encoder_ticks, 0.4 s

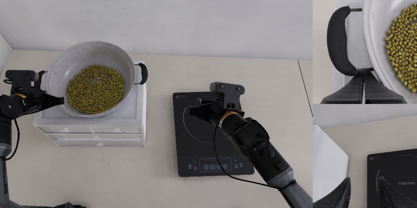R joints 41 71 -65 -13 41 41, 322 -128 306, 70 27 -66, 9 -95 -29, 33. L joints 15 74 -68 -15 55 21, 333 356 284, 59 -1 -80, 2 -100 3, 0. Camera 3 2 935, 44 2 -90, 5 -100 0
2510,2859,1309,1902,2510,2511,33,2216,2887,1277,1879,2672,2283,0

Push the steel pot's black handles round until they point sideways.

2612,2998,1121,1836,2598,2627,32,2221,2889,1237,1898,2692,2251,0
